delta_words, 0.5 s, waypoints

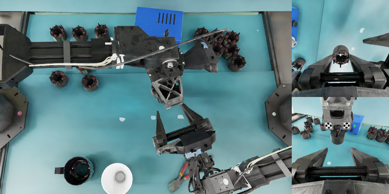R 69 582 127, -32 24 92, 94 0 33, 64. L 43 574 192, 0 100 0, 34 0 -94, 46. Camera 677, 0 96 28, 100 0 0

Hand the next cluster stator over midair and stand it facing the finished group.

R left 4 down 1 away 3 tipaway 0 open 1 L right 3 up 6 near 1 tipright 1 close 26
